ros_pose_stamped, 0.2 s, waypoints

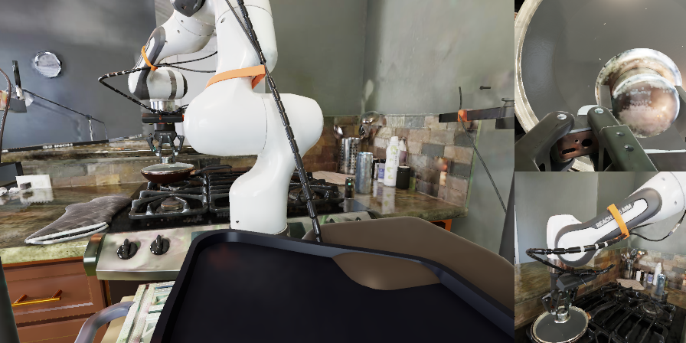R 583 246 136, 0 0 -100, 0 100 0, 44. Camera -488 90 295, 96 -18 -20, -18 -98 -2
pose: {position: {x: 0.5830, y: 0.2460, z: 0.1358}, orientation: {x: 0.002, y: 1.000, z: -0.002, w: 0.001}}
gripper: {position: 0.0438}

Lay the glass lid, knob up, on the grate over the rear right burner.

pose: {position: {x: 0.5829, y: 0.2463, z: 0.1678}, orientation: {x: 0.001, y: 1.000, z: -0.002, w: -0.002}}
gripper: {position: 0.0033}
